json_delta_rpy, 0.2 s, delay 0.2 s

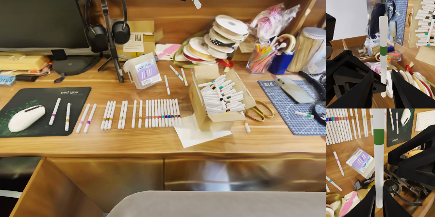R 525 -9 364, -1 66 -75, 0 75 66, 8. L 487 17 372, 2 -89 -45, -1 45 -89, 24. Base. Camera 65 59 441, 70 1 -71, 1 -100 0

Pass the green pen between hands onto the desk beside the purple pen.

{"right": {"grip": 0.00}, "left": {"position": {"x": 1.0, "y": 0.9, "z": -1.0}, "rotation": {"roll": 0.1, "pitch": 0.0, "yaw": 0.2}, "grip": 0.27}}
